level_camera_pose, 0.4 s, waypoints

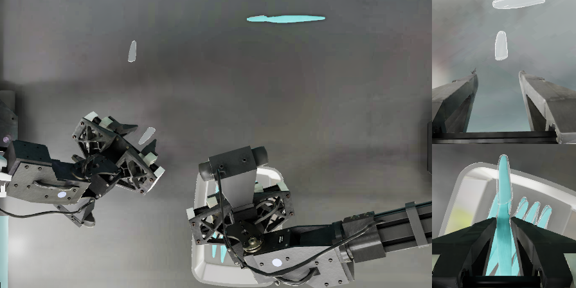R 8 760 -69, -18 94 31, 96 9 27, 9. L -149 824 23, 26 91 31, -78 1 63, 36. Camera 870, -2 100 1, 100 2 0
R502690233482594531596509527009 L463706256526591531422501563036

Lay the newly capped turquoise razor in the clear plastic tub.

R501693226492593536599511496000 L462706256526591531423500563037
